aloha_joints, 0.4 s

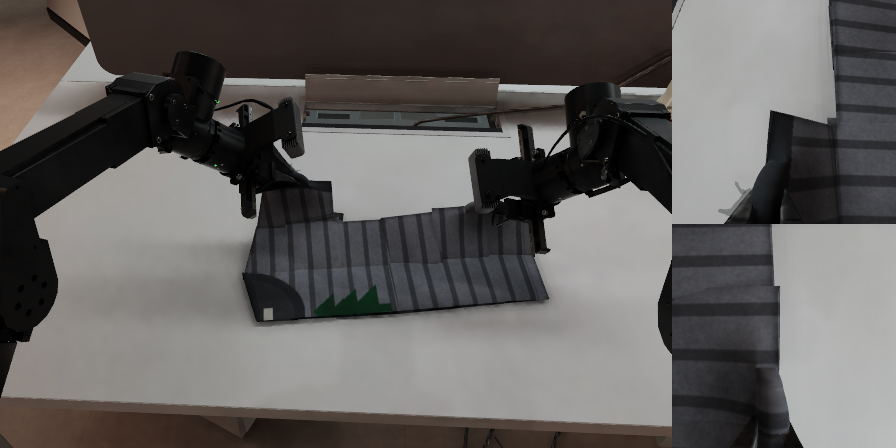R joints 0 137 120 -46 -33 -95, 564 -211 72, 37 53 -76, 87 7 48, 11. L joints -11 141 131 -42 35 64, 570 70 100, 34 -68 -65, -94 -17 -31, 12. Camera -33 -36 608, 71 5 -70, 7 -100 0
[-0.195, 2.466, 2.284, -0.728, 0.602, 1.109, 0.14, 0.002, 2.384, 2.103, -0.798, -0.572, -1.650, 0.13]

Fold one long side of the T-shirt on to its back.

[-0.224, 2.270, 2.165, -0.831, 0.602, 1.066, 0.00, -0.005, 2.263, 2.079, -0.960, -0.568, -1.662, 0.00]
